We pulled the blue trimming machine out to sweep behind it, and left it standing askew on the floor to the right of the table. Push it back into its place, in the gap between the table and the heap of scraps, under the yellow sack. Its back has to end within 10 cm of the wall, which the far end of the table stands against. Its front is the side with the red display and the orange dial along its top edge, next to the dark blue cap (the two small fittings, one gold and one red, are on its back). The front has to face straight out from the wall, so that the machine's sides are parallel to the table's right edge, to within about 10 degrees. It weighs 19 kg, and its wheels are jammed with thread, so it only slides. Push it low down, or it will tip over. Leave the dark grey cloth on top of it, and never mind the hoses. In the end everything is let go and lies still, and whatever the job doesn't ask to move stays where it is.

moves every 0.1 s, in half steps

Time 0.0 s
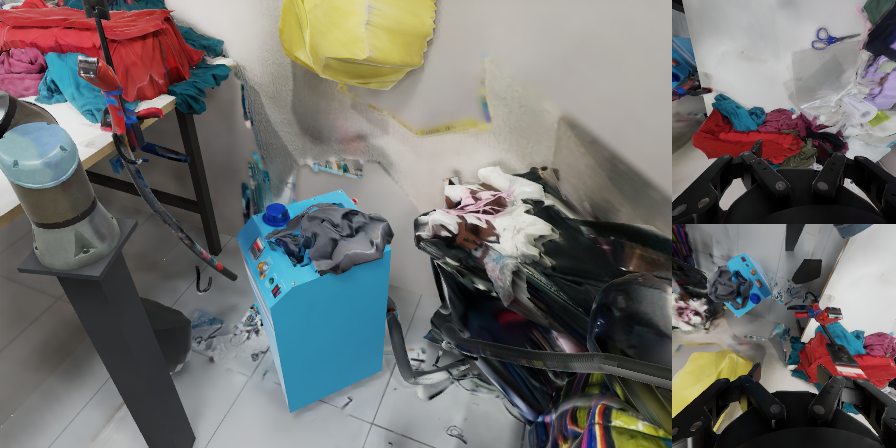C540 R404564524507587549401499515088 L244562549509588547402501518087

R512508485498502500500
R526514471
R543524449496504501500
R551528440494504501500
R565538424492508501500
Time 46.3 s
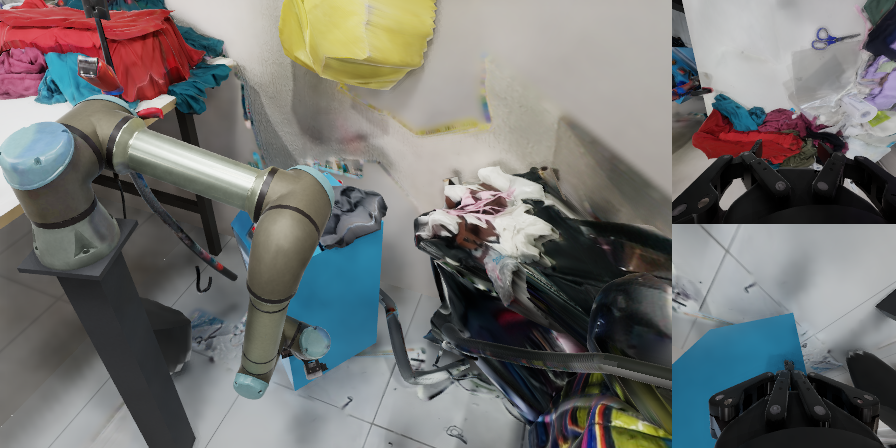C540 R472812473481583552406500465000 L244562549509588547402501518087

R485494508
R485494508
R485494508
R485494510
R485494508
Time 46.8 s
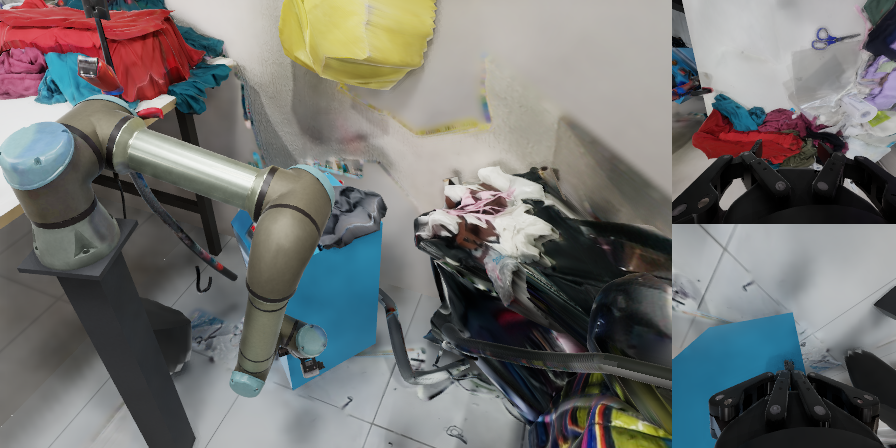C540 R470811474481583552406500465000 L244562549509588547402501518087

R485494510
R485494510
R485494508502502502500
R485492508
R485492508
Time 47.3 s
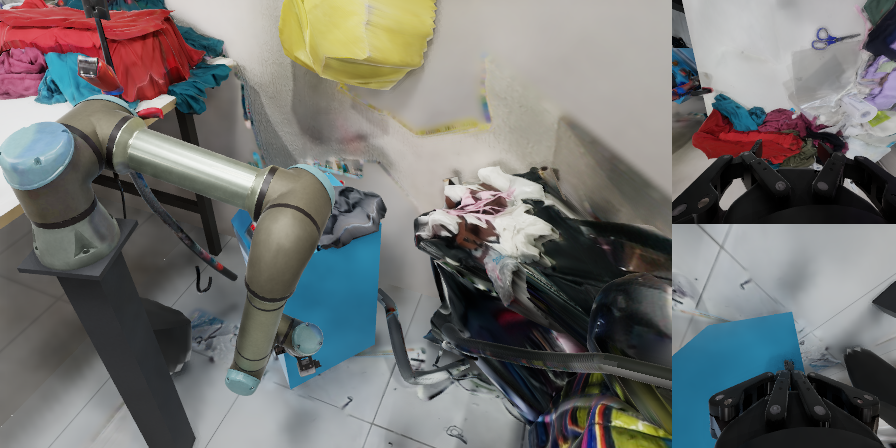C540 R468810474481583553406500466000 L244562549509588547402501518087

R487492508
R486494510
R487494508
R485494510
R485494510500502500500
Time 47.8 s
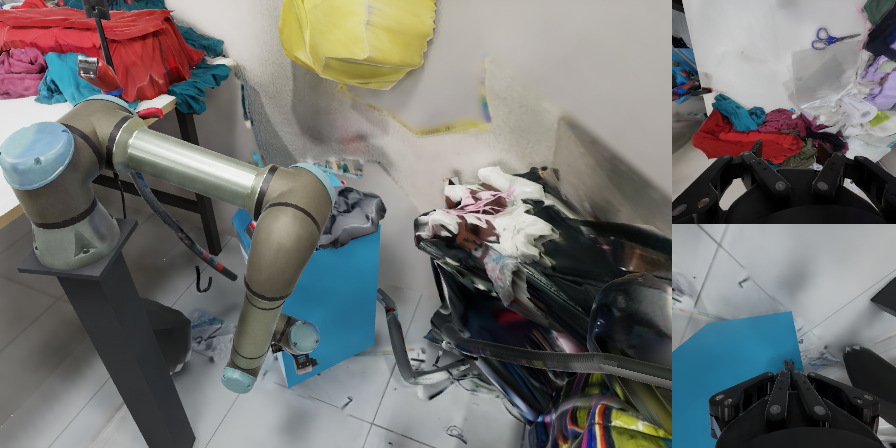C540 R466809475481583553406500466000 L244562549509588547402501518087

R486494510
R485494510
R483494510
R483492510
R487492508
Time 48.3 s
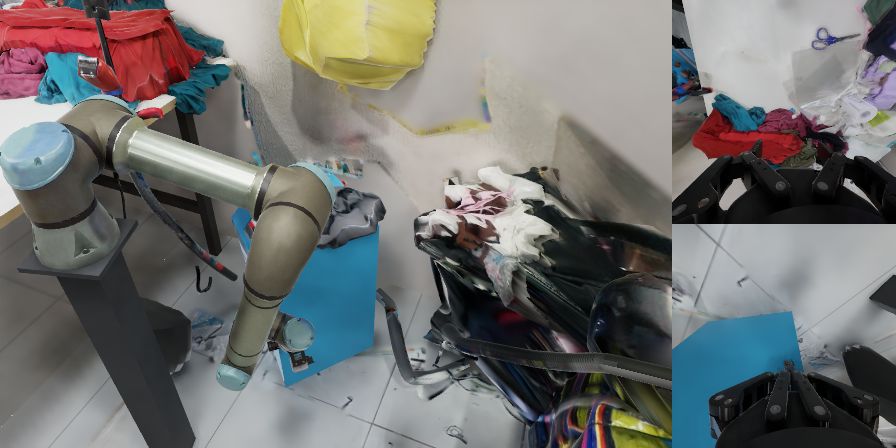C540 R464808476482583552406500467001 L244562549509588547402501518087

R487494508
R487494508
R485494510
R485494510502502502500
R485494510
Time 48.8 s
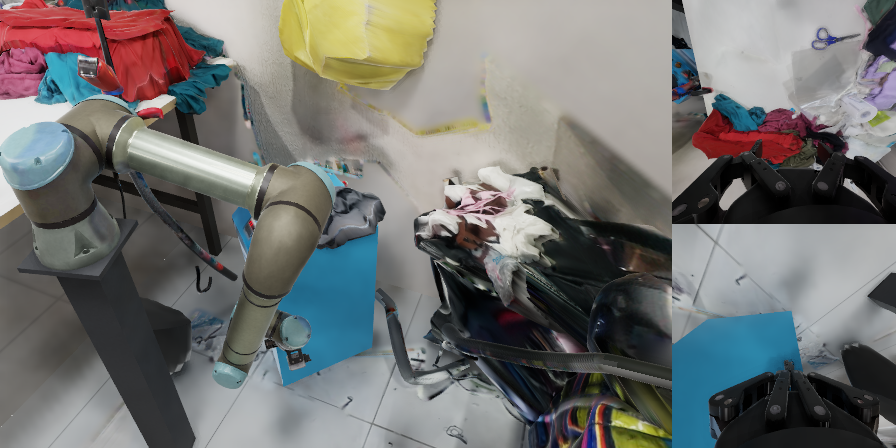C540 R462807477482583552405500468001 L244562549509588547402501518087

R486494510
R485492510
R486492510
R485492510
R486494510500502500500
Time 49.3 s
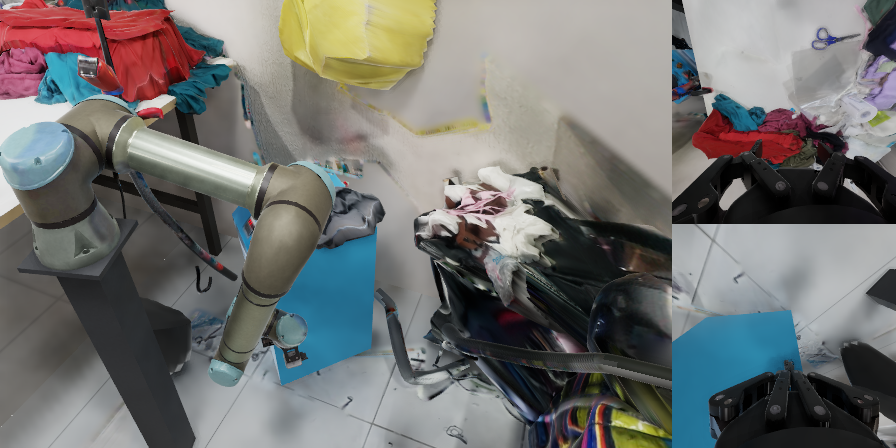C540 R460805478483583553405500468000 L244562549509588547402501518087

R486494510
R486494510
R486496510
R489498507
R493500505
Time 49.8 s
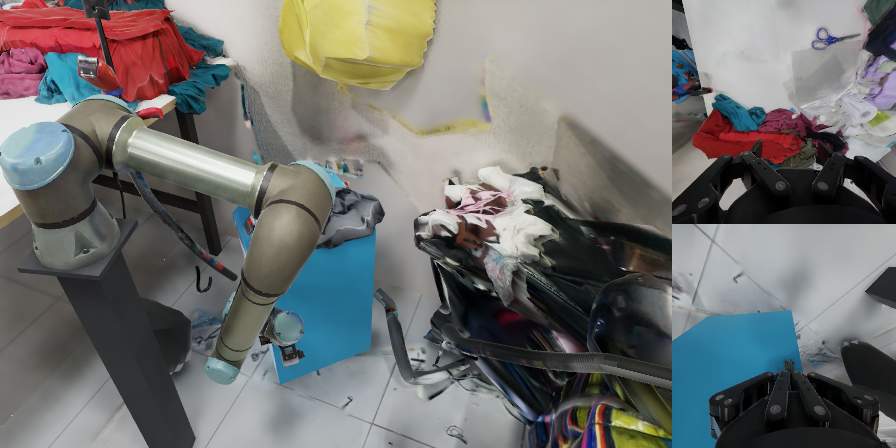C540 R459805478483584552405501469000 L244562549509588547402501518087

R493500505
R493500505
R493500505
R493500505
R493500505
R493500505
R493500505
R493500505
R493500505
R493500505
R491498507
R489496507
R487494508
R487494508
R489494509
R489494509
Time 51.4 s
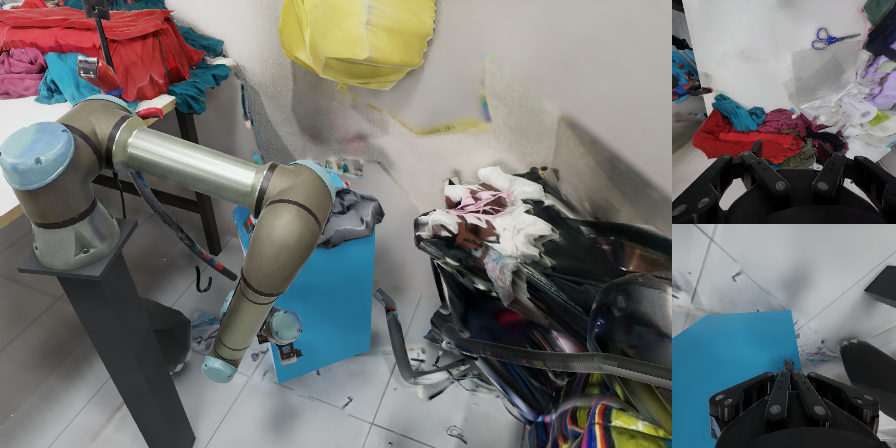C540 R457804479483583552405500469000 L244562549509588547402501518087

R487494508
R487492508
R486492510
R486494510
R486494510
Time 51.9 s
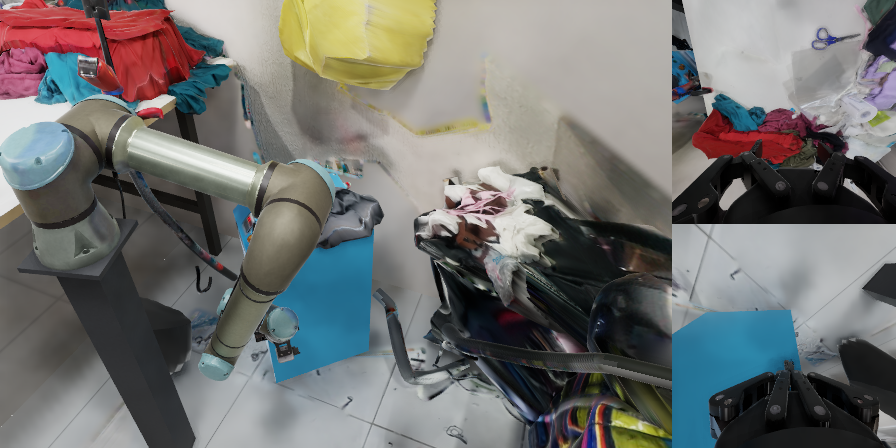C540 R456803480483584552405500469000 L244562549509588547402501518087

R486494510
R485494510
R486494510
R486494510
R486492510
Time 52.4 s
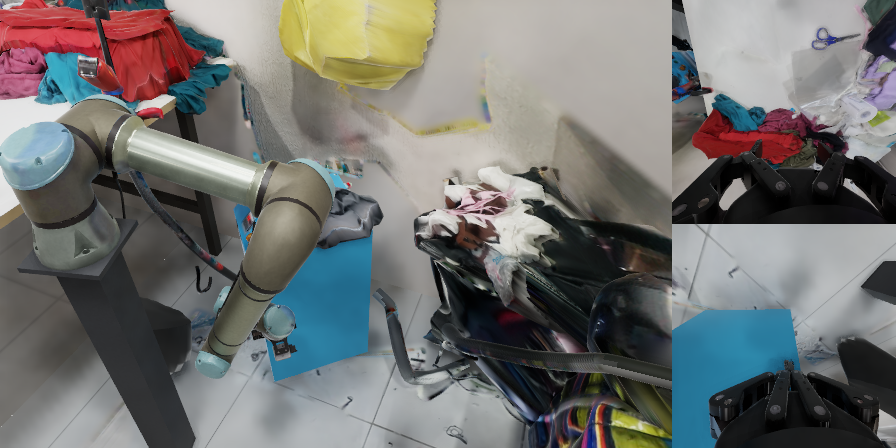C540 R453802481483583552405500469000 L244562549509588547402501518087

R486492510
R486492510
R488494511
R488494511
R488494511
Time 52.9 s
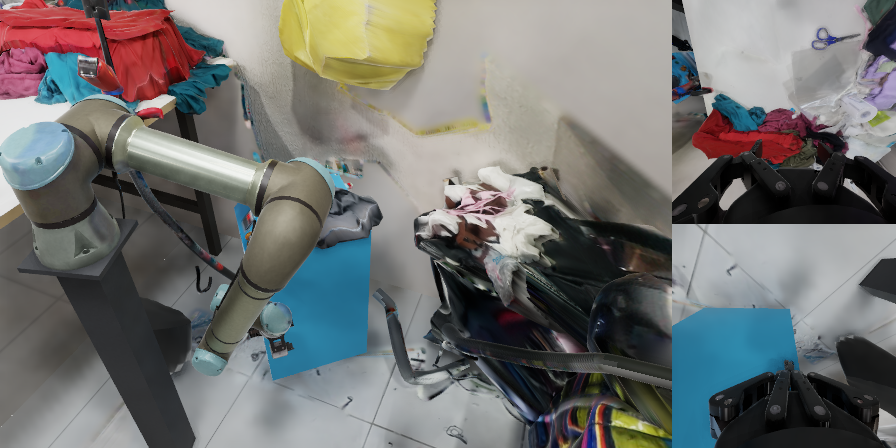C540 R451800482483583552405500469000 L244562549509588547402501518087

R486494510
R486494510
R486494510
R486494510
R486494510500502502500
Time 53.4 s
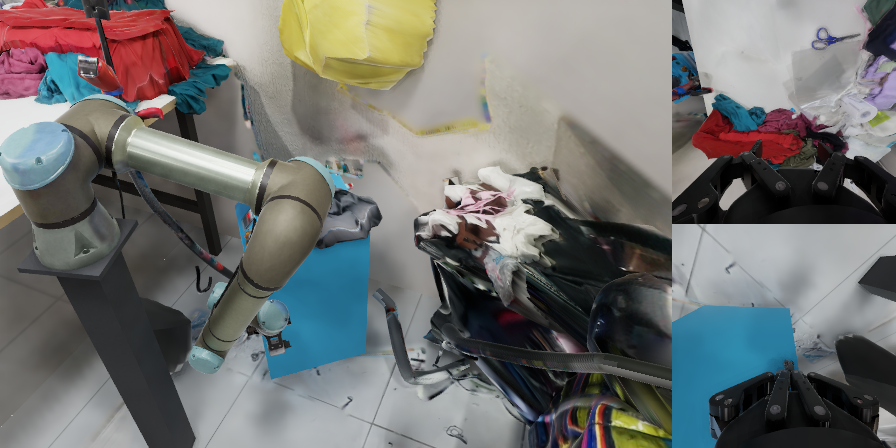C540 R450799483483584552405500469000 L244562549509588547402501518087

R486494510
R486492512
R486494510
R486494510
R488494511
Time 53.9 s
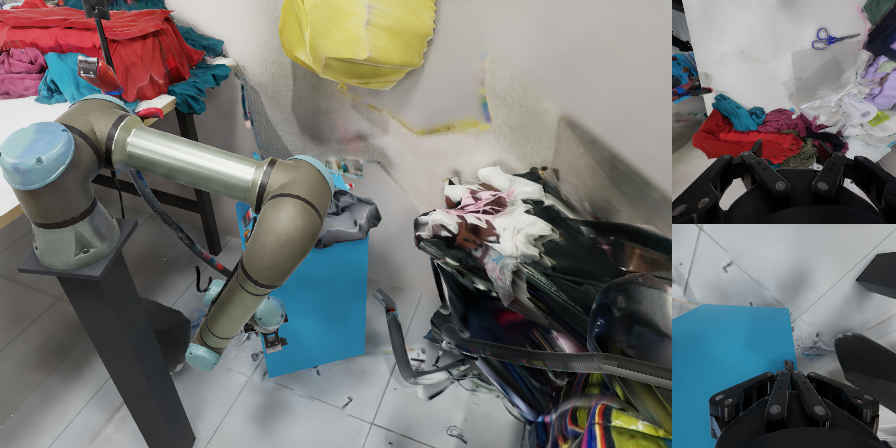C540 R448798484483584552405500470000 L244562549509588547402501518087

R486494510
R486494512
R488494511
R486494512
R486494510
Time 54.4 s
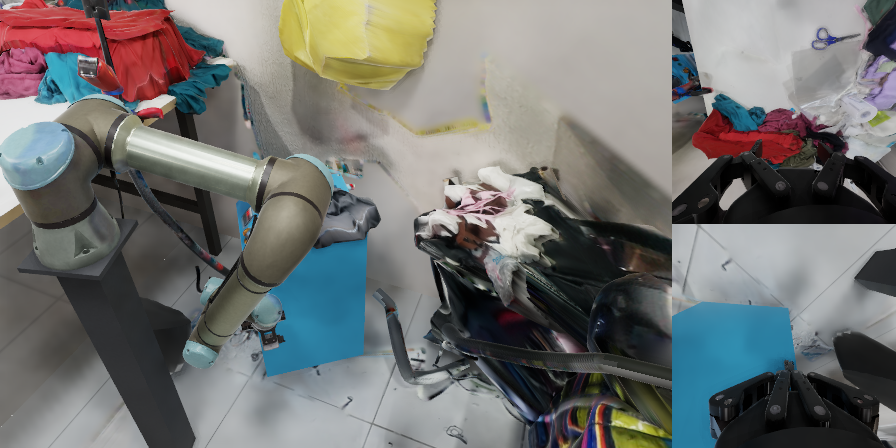C540 R446797485483584552405500470000 L244562549509588547402501518087

R486494512502502500500
R486494510
R486494512
R488492513
R488494513
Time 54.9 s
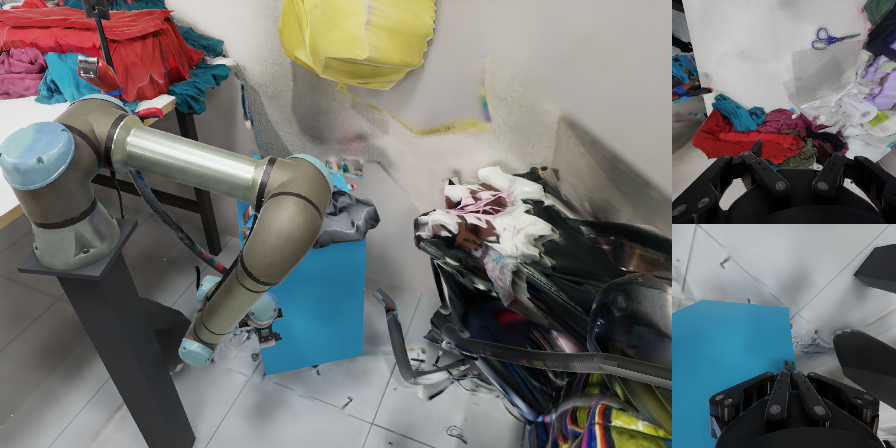C540 R444796487484584552404500471000 L244562549509588547402501518087

R488494511
R488494511500502500500
R488492511
R486494512
R488494511
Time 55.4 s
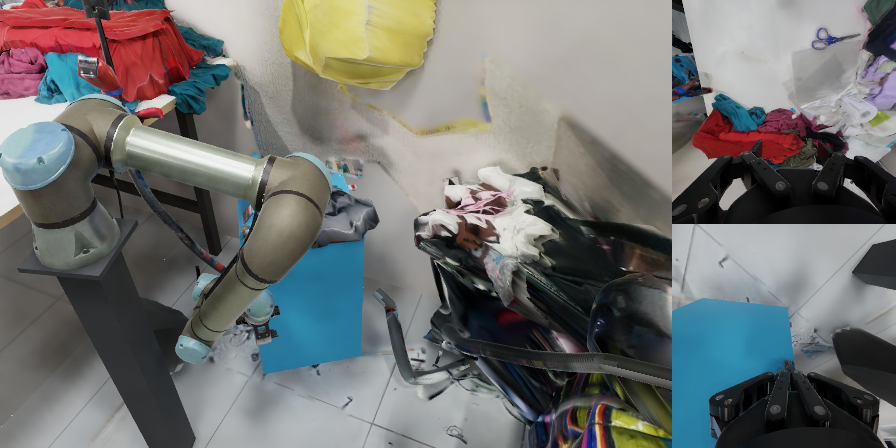C540 R442795488485584552404500472000 L244562549509588547402501518087

R488494511
R488494511
R488494511
R488494513502502500500
R488494513
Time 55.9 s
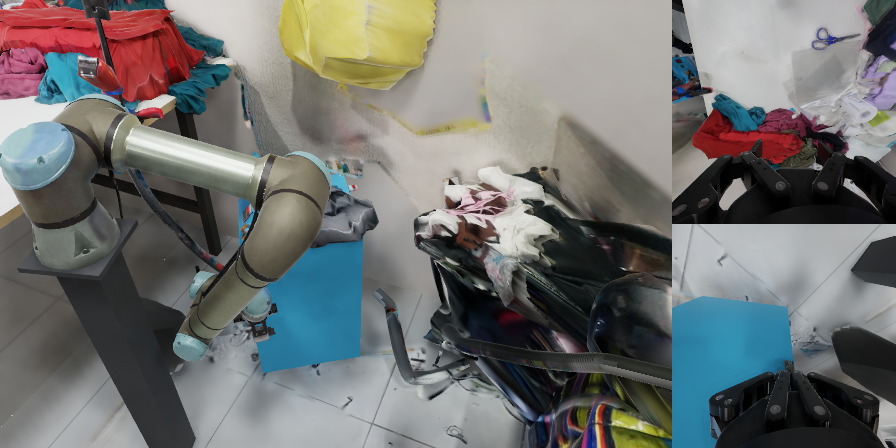C540 R441794489485584552404500472000 L244562549509588547402501518087

R488494513
R488492513
R488492513502502500500
R488492513
R490494511
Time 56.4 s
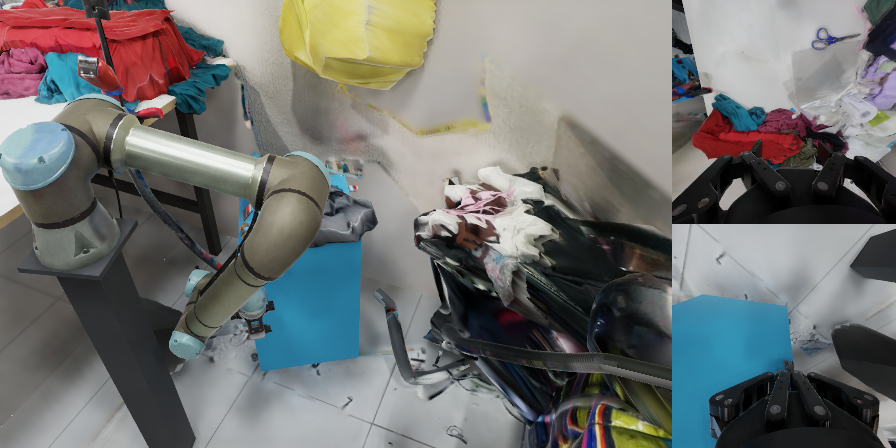C540 R439792491486584552404500473000 L244562549509588547402501518087

R488494513
R488494513500502500500
R488494513
R490494511
R490494511
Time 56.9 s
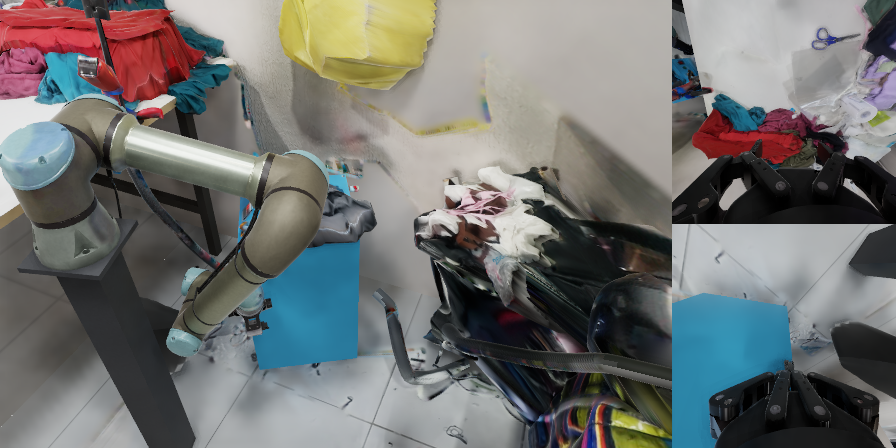C540 R437791492486584552403500474000 L244562549509588547402501518087

R488492511
R490492511502502500500
R490494511
R490494513
R488494513502502502500
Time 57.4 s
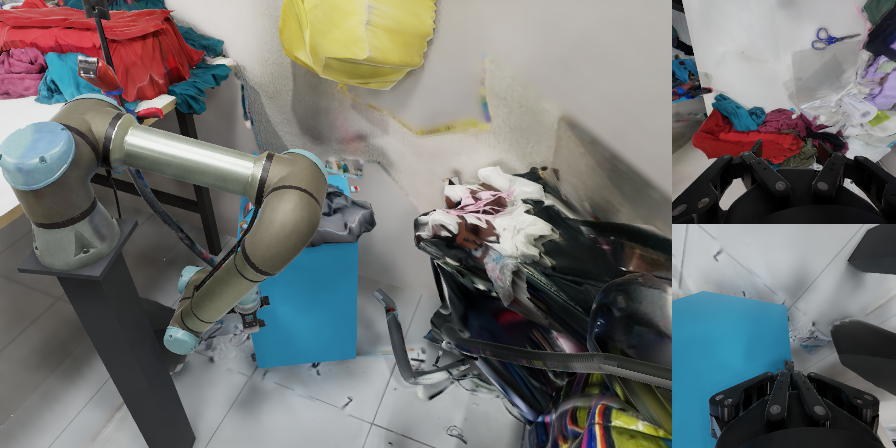C540 R435790494487584552403500475000 L244562549509588547402501518087

R490494513
R490494511
R490492513
R490492511502502500500
R490494513
